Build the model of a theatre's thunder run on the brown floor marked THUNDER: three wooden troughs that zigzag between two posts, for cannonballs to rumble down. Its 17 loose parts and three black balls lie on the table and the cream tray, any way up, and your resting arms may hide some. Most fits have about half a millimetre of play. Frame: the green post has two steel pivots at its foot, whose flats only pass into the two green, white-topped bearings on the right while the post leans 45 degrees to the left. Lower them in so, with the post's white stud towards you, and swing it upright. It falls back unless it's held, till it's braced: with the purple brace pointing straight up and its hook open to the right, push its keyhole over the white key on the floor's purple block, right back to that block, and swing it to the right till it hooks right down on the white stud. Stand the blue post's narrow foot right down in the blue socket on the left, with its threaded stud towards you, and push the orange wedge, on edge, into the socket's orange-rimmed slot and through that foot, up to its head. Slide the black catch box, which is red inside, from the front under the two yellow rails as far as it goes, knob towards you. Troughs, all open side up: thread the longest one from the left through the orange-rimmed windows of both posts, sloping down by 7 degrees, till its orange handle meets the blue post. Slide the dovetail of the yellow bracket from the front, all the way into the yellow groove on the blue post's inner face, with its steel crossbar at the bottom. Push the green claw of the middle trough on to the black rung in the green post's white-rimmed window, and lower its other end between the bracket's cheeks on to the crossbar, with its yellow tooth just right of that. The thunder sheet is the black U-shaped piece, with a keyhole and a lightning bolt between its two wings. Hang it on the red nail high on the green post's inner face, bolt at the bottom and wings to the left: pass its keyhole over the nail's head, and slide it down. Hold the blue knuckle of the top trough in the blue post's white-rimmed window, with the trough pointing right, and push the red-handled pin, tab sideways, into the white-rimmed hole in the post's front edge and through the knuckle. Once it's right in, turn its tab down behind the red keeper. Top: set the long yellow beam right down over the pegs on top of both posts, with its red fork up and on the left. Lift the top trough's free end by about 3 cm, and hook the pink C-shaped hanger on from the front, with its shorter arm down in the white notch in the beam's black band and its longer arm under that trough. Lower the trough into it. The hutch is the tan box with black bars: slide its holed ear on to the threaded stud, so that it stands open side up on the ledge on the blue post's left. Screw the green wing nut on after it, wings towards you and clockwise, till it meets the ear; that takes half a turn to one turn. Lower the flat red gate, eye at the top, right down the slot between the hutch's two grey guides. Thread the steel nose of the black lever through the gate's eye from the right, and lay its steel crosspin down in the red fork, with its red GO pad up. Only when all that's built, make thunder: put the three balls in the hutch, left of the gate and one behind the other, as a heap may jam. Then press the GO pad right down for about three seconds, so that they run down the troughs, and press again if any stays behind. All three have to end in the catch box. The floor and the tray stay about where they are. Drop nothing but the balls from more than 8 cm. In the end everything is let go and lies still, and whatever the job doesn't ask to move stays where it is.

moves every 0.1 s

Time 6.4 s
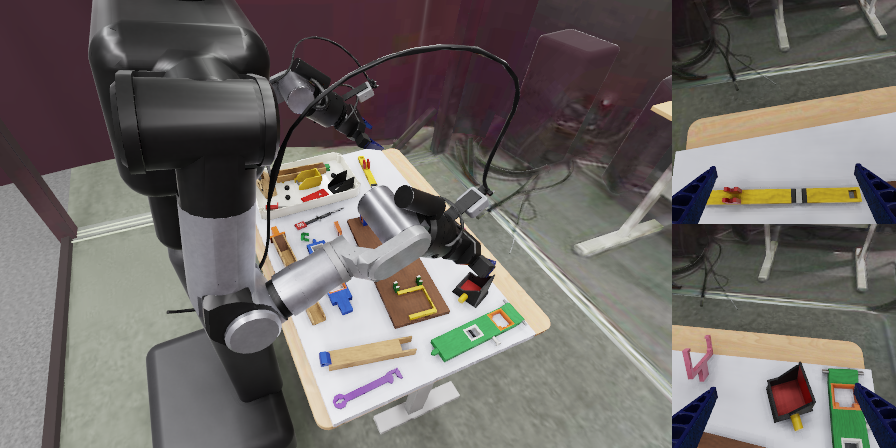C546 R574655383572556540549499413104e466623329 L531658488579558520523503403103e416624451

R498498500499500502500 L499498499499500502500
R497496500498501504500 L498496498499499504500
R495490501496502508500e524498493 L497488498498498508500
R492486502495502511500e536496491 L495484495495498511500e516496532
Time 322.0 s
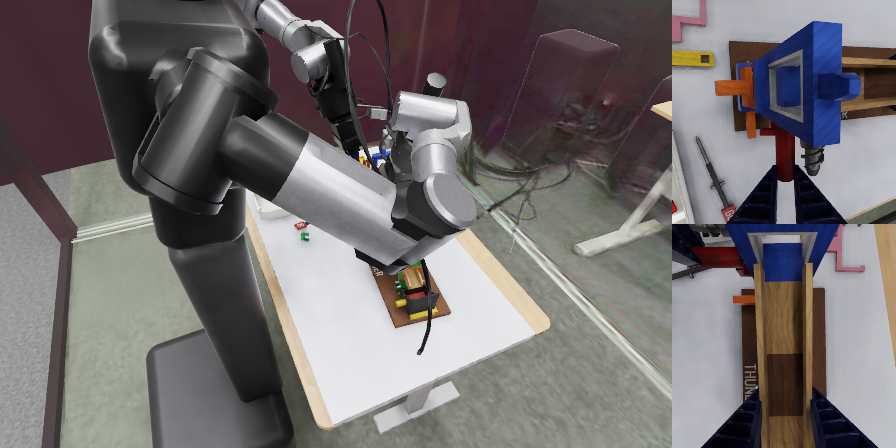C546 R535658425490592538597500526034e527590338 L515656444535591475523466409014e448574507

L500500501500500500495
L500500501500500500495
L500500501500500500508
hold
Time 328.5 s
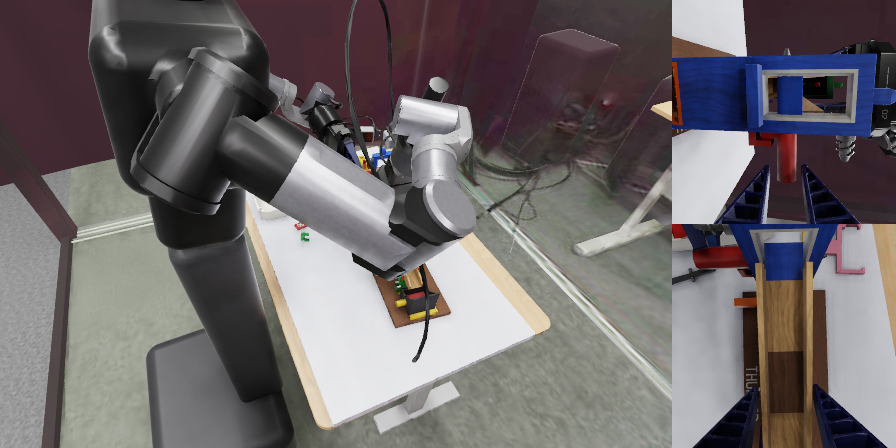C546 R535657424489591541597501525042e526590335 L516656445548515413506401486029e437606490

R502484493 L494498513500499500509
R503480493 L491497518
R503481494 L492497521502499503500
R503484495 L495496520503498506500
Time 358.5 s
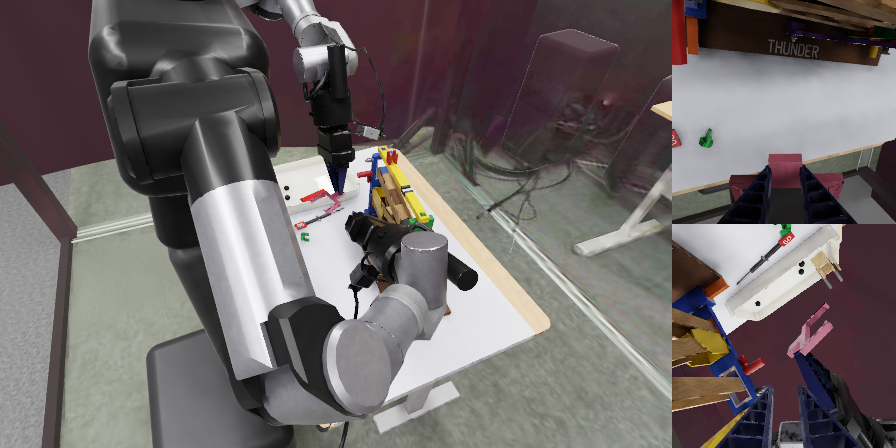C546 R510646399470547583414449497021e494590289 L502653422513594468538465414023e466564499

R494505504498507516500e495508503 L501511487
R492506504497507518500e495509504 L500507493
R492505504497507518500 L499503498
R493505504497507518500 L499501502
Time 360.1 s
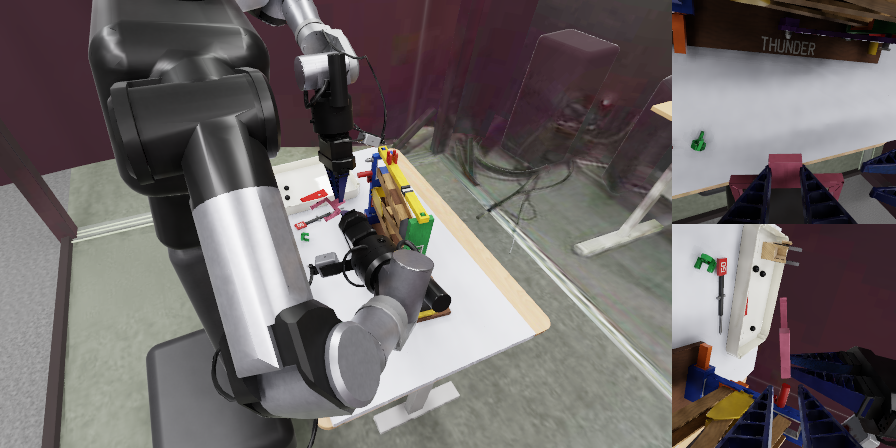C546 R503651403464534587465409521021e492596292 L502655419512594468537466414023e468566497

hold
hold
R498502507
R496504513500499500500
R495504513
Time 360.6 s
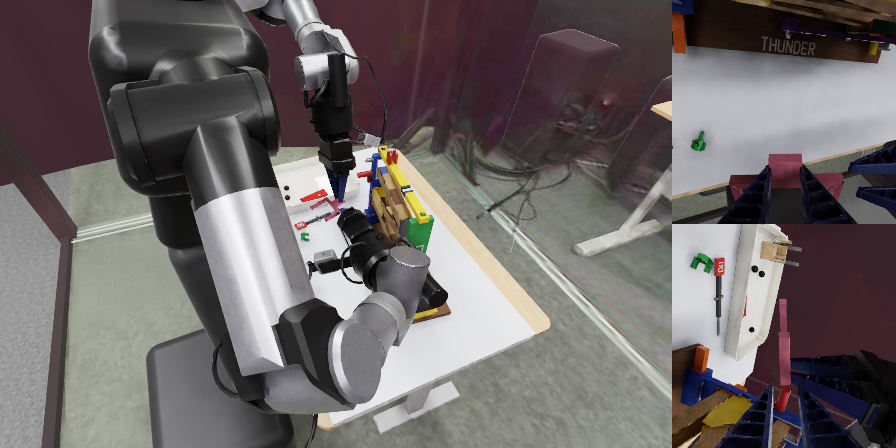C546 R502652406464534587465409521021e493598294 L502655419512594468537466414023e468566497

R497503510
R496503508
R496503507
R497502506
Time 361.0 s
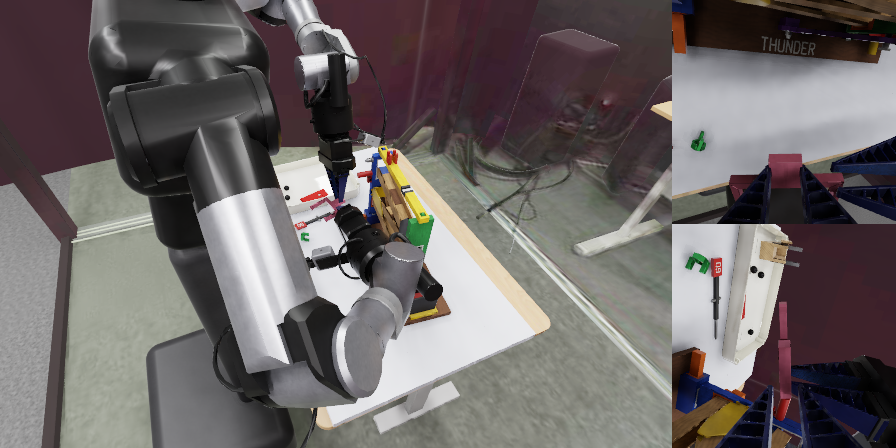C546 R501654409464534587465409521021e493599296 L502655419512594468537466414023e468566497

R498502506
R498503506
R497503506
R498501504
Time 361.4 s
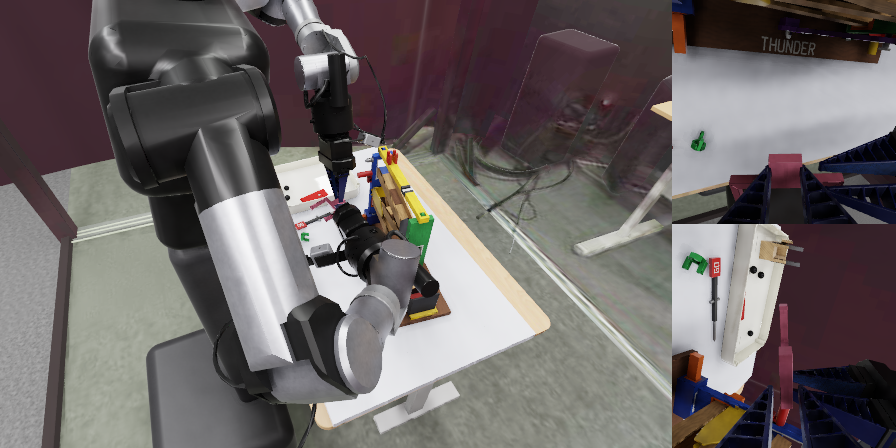C546 R500654411464534587465409521021e493601297 L502655419512594468537466414023e468566497

hold
hold
hold
hold
R500500500500499500479
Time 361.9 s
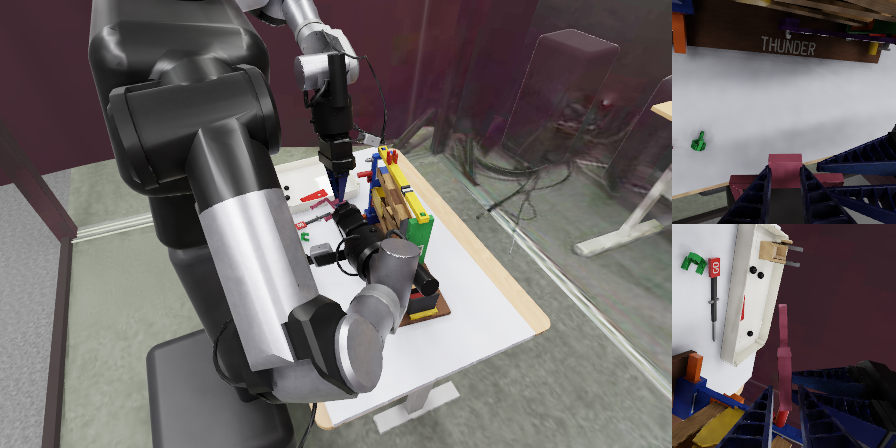C546 R500654412463534587465409521015e493601297 L502655419512594468537466414023e468566497

R500500500500499500479
R500501500499500500491
R500500500500500500493
R500500500500500500493
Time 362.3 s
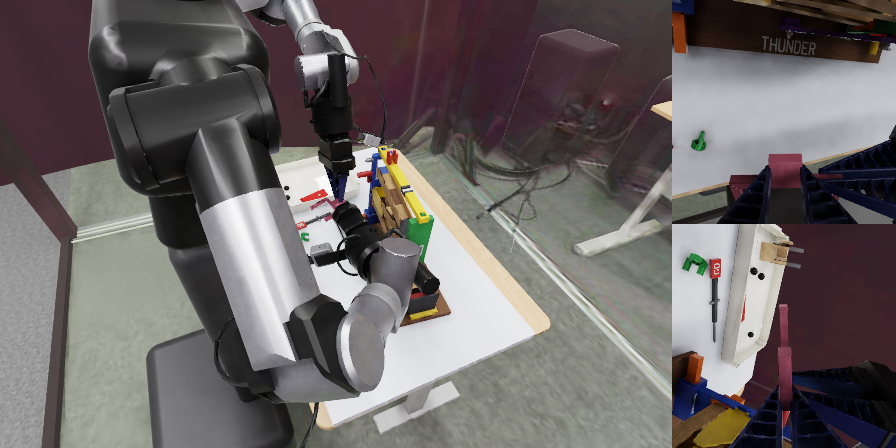C546 R500655412463534586465409521008e494601297 L502655419512594468538466414023e468566497

R500500500500500500493
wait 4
L500500500500500499514
L500500500500500499509
L500500500500500500507
hold
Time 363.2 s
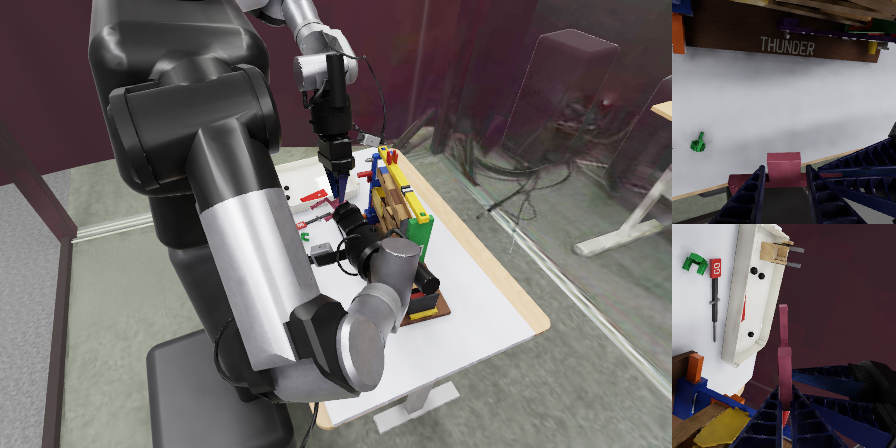C546 R500655412463534586465409521008e494601297 L502655419513594468537466414032e468566498

hold
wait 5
L500496502
L499493503
L499484505
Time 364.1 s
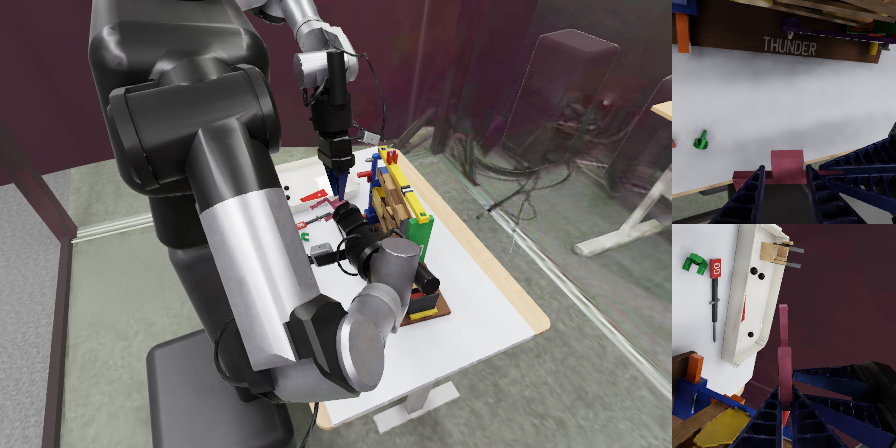C546 R500655412463534586465409521008e494601297 L501654420512594468538466414032e467564499

L498477506
L501470509497501497500
L502466510495502496500
L503476507496501497500
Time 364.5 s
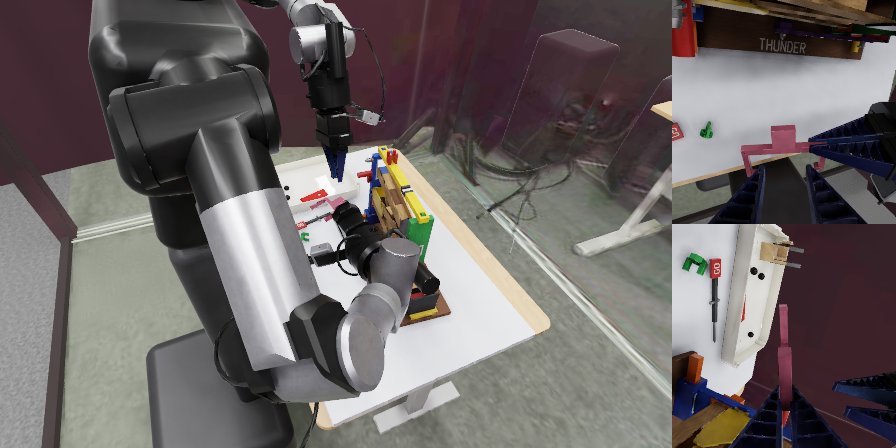C546 R500655412463534586465409521008e494600297 L501643424514592464536462415032e461557503

R501500499500499498493 L504476507493502495500
R501500499500499496493 L504470510490502493500
R501500500500499496493 L505474512492500494500
R503499500500497492493 L502475512490502493500
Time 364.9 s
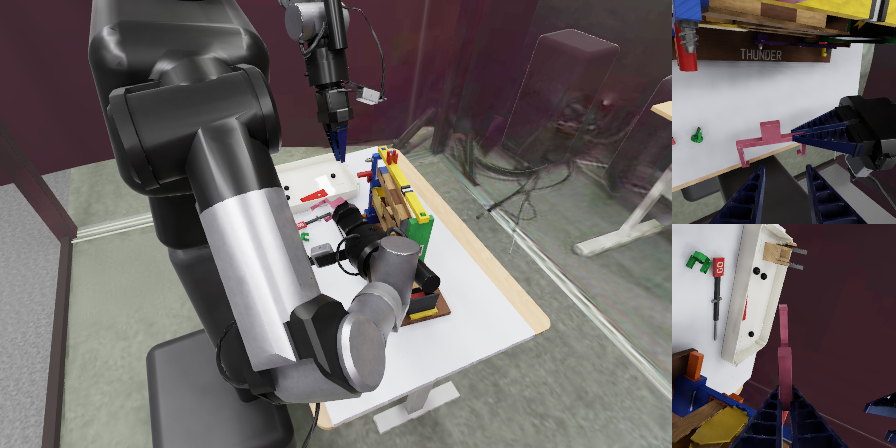C546 R500655411463536586460411521008e494600297 L503632428520586453529448419032e450552508

R504499499500495487493 L500472516487503491500
R503499500500497491493 L501483514492500494500
R503499499500496490493 L501489510493500495500
R504499498499493484493 L498485508489502493500
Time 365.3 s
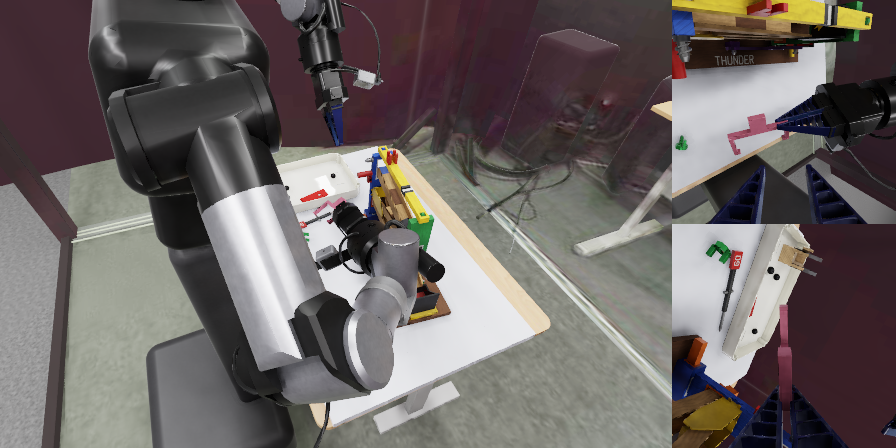C546 R501655411464543583444419518008e497598296 L503624432526575440520435427032e438550512

R506497498499492482493 L499490511492500494500
R505497499500491482493 L499496507495499497500
R505498498500491482493 L499498502497500499500
R505497499499491483493 L501500502
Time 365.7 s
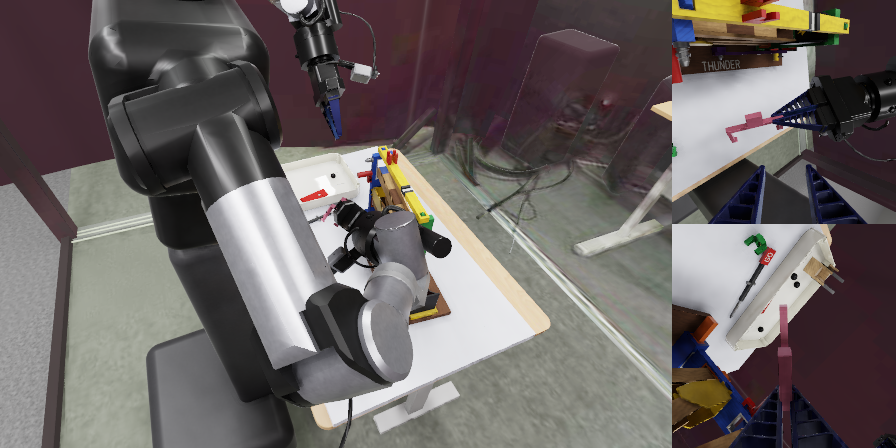C546 R503654410466553578424436511008e501593295 L502622434529570435517429432032e432549512

R505497499499490483493
R506497499499490484493
R506497498499489484493
R505497498499489484493
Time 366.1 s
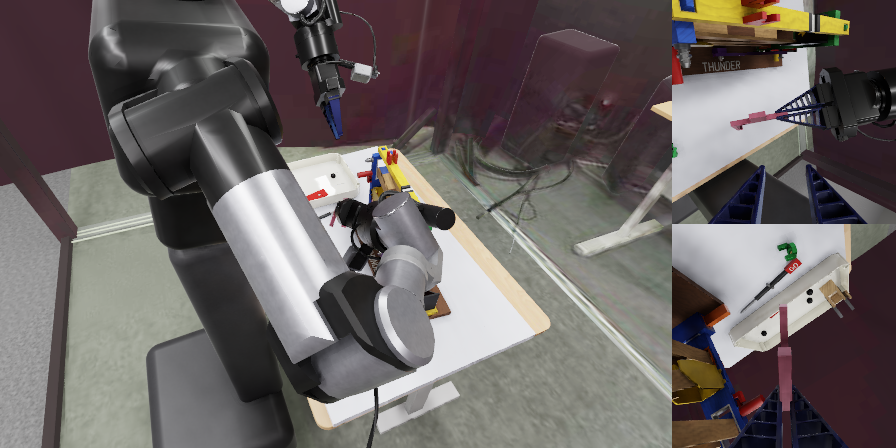C546 R506653409469562572410456500008e506589296 L503622434529570435517429432032e432549512

R505497498499488484493
R504497498498488484493
R506497499498488485493
R505496499498487486493
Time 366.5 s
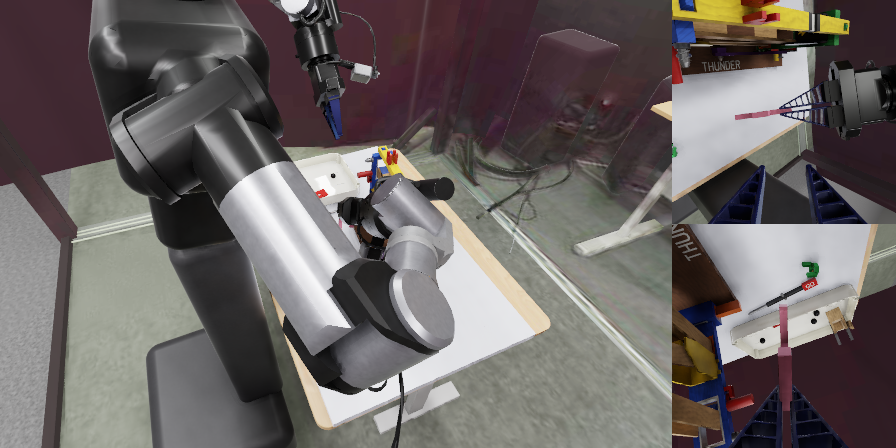C546 R508652408472571564404476484008e510586298 L502622434529570435517429432032e432549512

R506497499498487485493
R505497500498487485493e508498507
R505497500498486486493e508499508
R506495501499486487493
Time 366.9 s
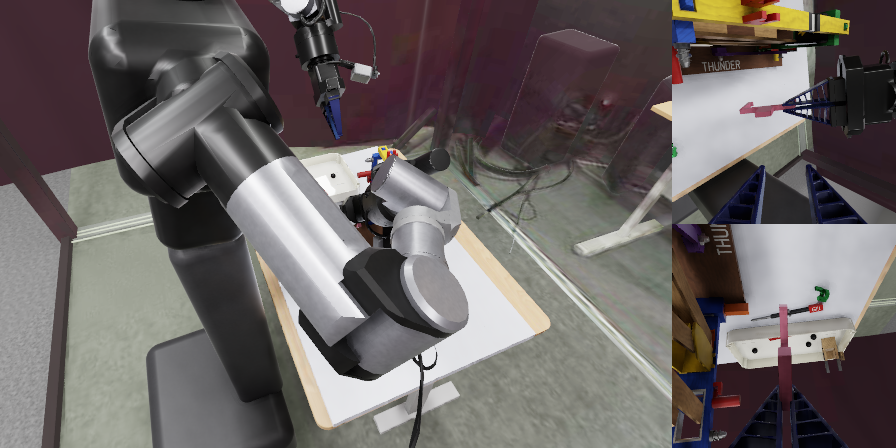C546 R510652407475579556406494466008e514584301 L502622434529570435517429432032e432549512

R507495501498486487493
R505497501497485487493
R505497502497484487493
R505497501497485488493
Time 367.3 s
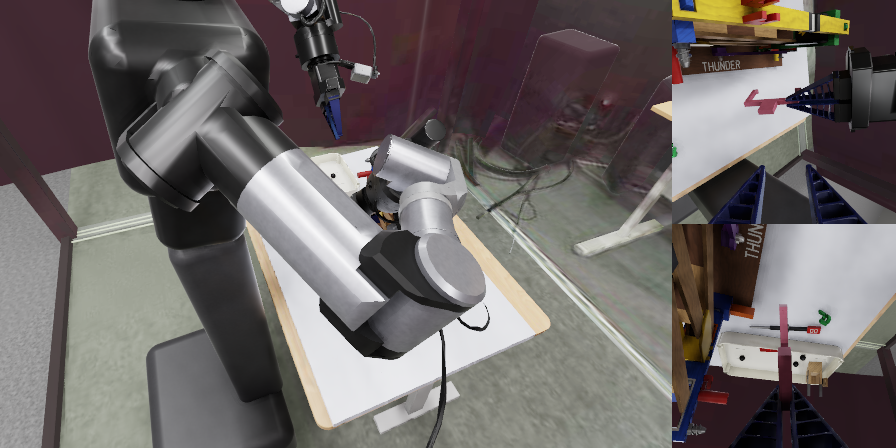C546 R512651406479585547416509447008e519582306 L502622434529570435517429432032e432549512

R505497502497485489493
R504497502497484489493
R505497502497484489493
R506498502496484490493
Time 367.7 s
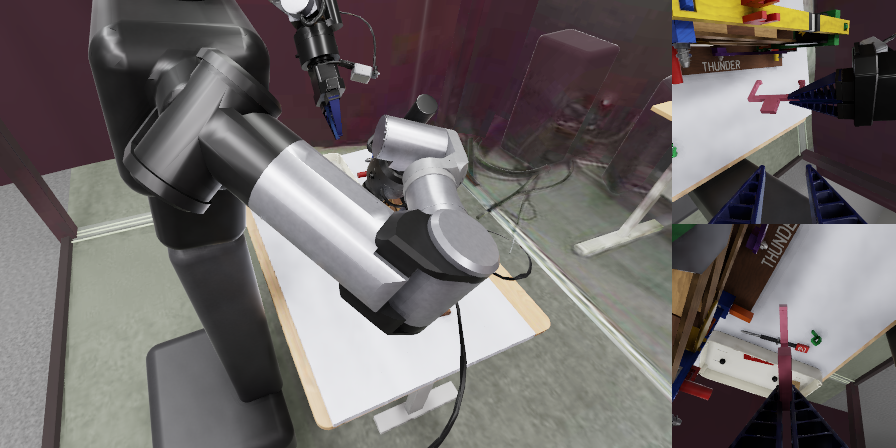C546 R514650406482591538432517429008e524580312 L502622434529570435517429432032e432549512

R506498503496484490493
R506498504496484490493
R505498504496483491493
R505498504496483492493
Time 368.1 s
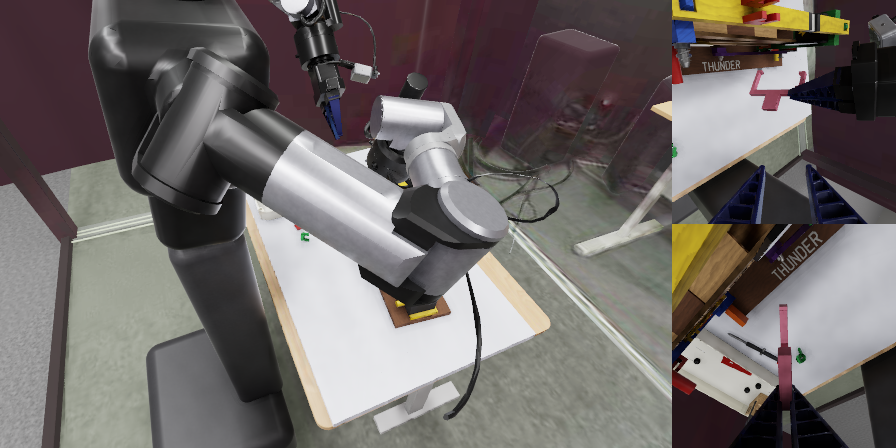C546 R516649407487595529454520413008e528579321 L502622434529570435517429432032e432549512

R505499504495484492493e507500524
R505499505495483492493e506501526
R505498507495483493493
R506499506495483493493
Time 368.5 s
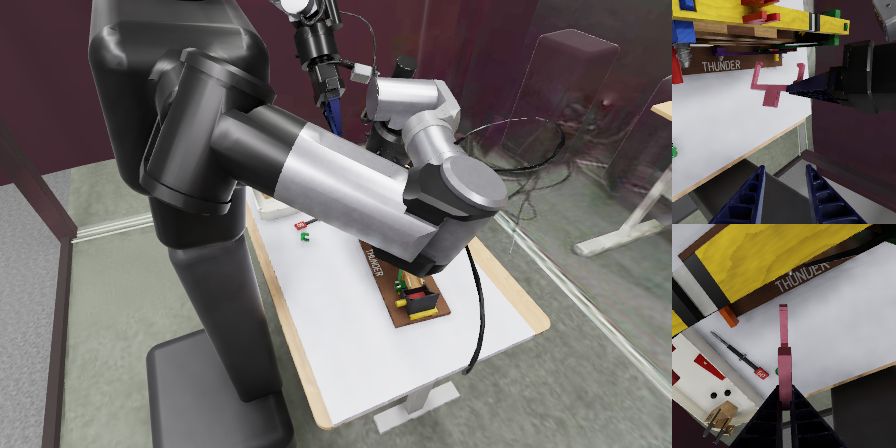C546 R517648409491598519479517404008e531578331 L502622434529570435517429432032e432549512

R504500506494483494493
R504500506494483494493
R504499508494484495493
R504500507494485495493
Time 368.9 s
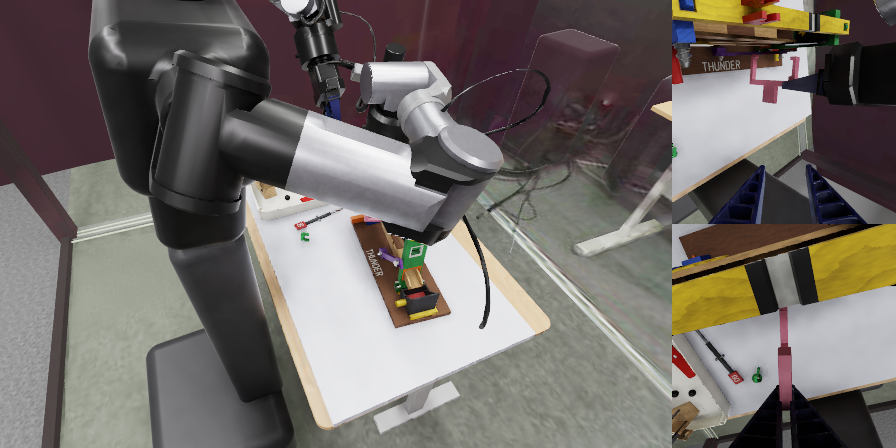C546 R518648411495600508504509400008e533576342 L502622434529570435517429432032e432549512

R502500505496489497493
R502500505497490498493
R503501506496489497493
R502500505497492498493
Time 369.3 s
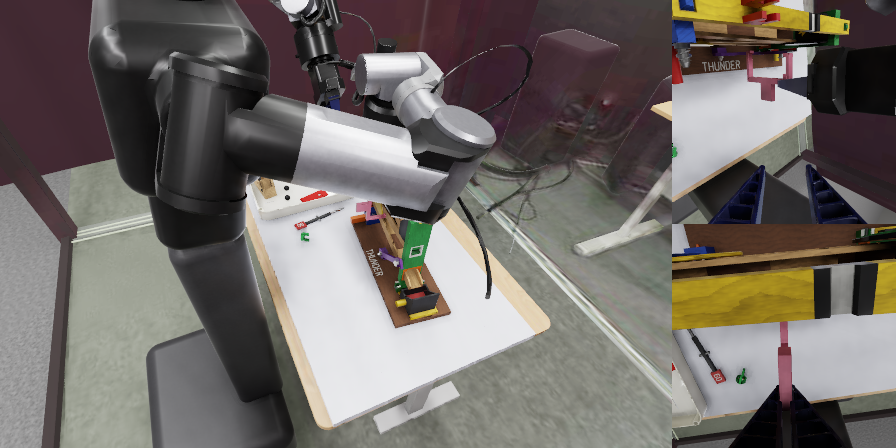C546 R519648414498600503520503402008e533574349 L502622434529570435517429432032e432549512

R502500503498495498493
R502500502498495499493
R501501503499496499493
R501500501
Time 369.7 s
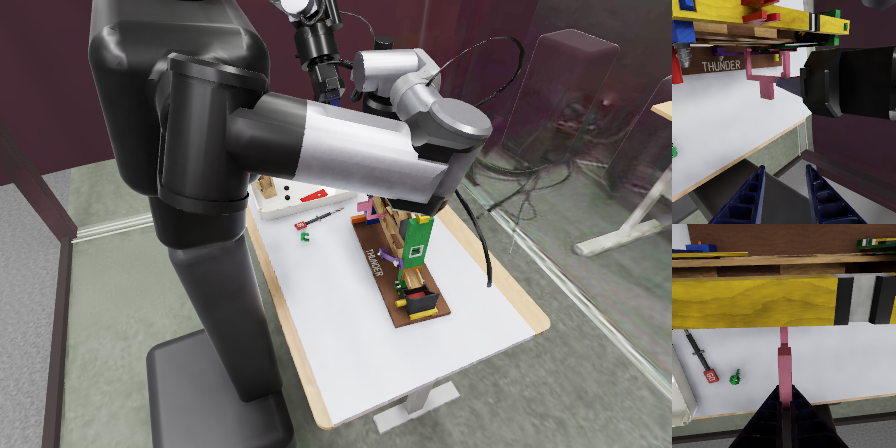C546 R519648414499600500525501403008e533574352 L502622434529570435517429432032e432549512

Re501495502
hold
hold
hold
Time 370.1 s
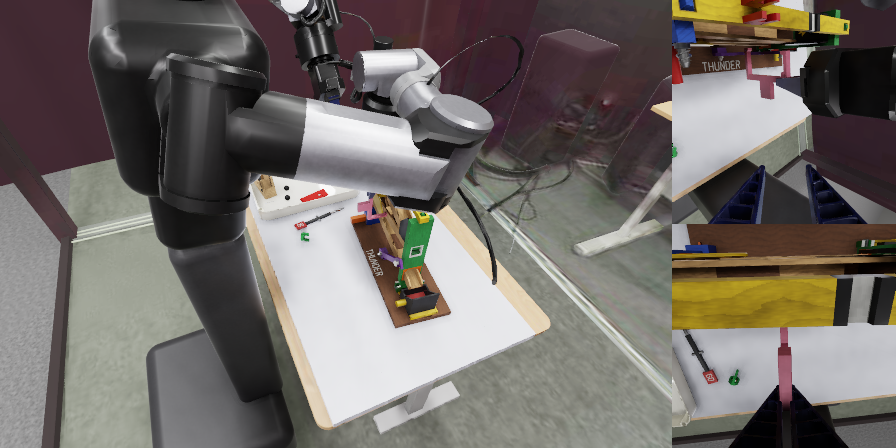C546 R520648414499600500525501403008e533573352 L502622434529570435517429432032e432549512

hold
R502500501
R503500502
R505500503
R506500503
R506500502
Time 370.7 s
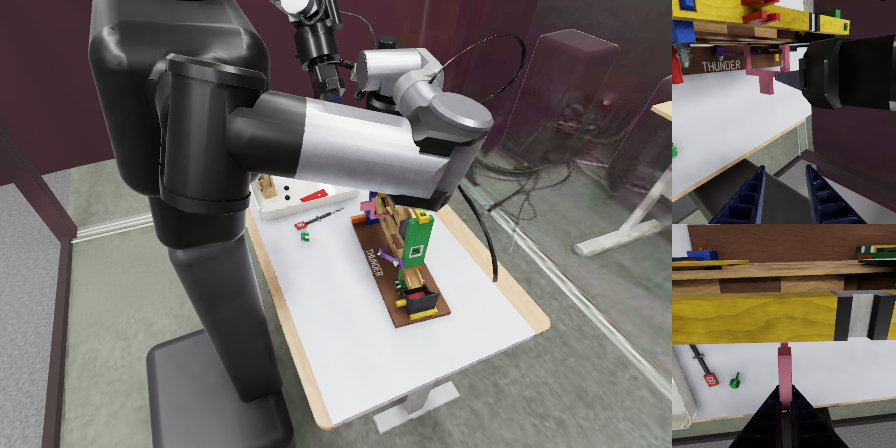C546 R522649415499600500525500403008e533572353 L502622434529570435517429432032e432549512

R506500502
R506499503e501493504
R506499504e501493504
R507498500
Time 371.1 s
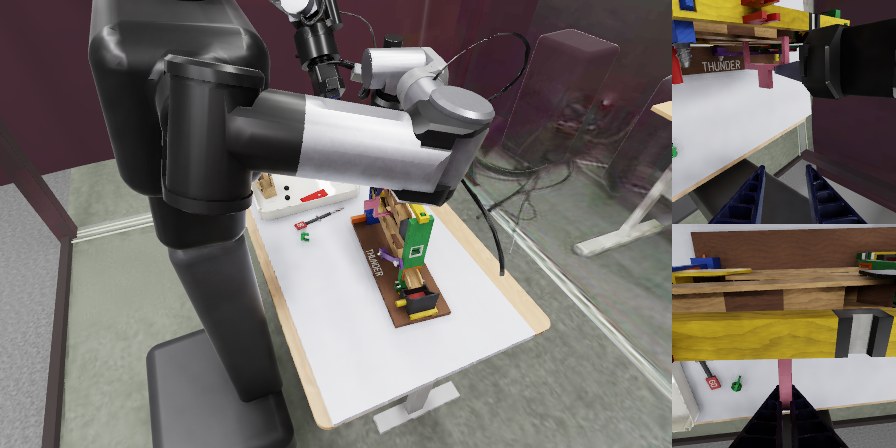C546 R524648416499600501525501403008e534570353 L502622434529570435517429432032e432549512

R505496497
R503497498
R501496499
R501495498
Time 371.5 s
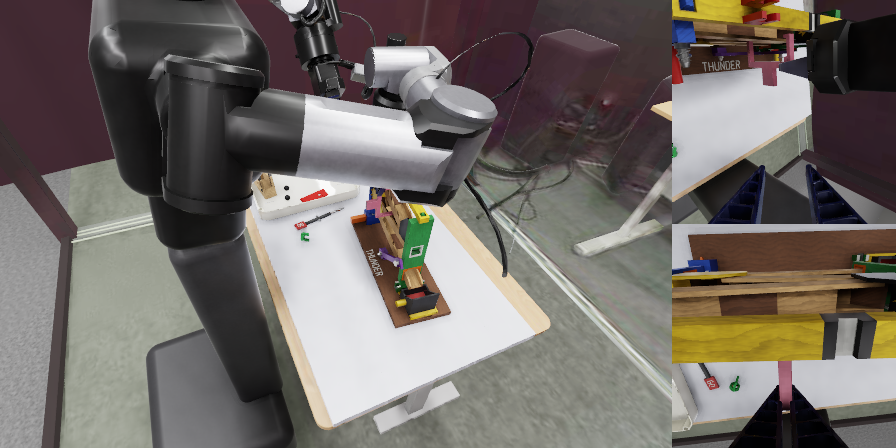C546 R525647415499600500525500403008e534570352 L502622434529570435517429432032e432549512

R502494497
R502494497
R501494496
R501495496
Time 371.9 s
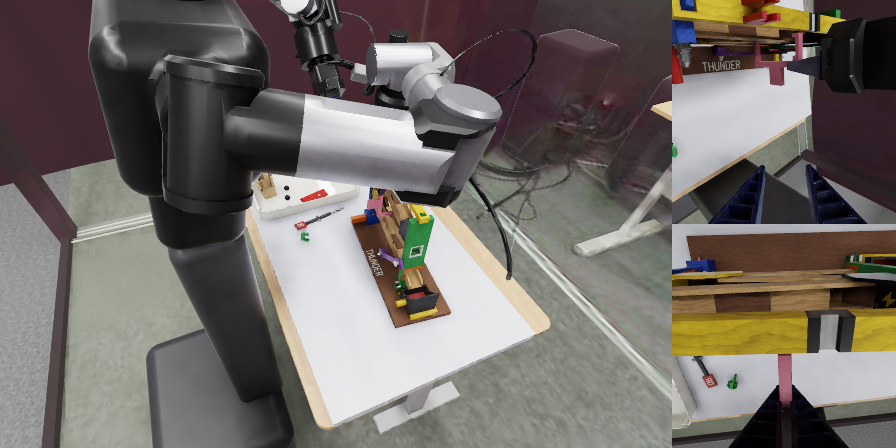C546 R525645413499600500525501403008e534568351 L502622434529570435517429432032e432549512

R501495496
R502495496e502491497
R502496496e502491497
R503496495
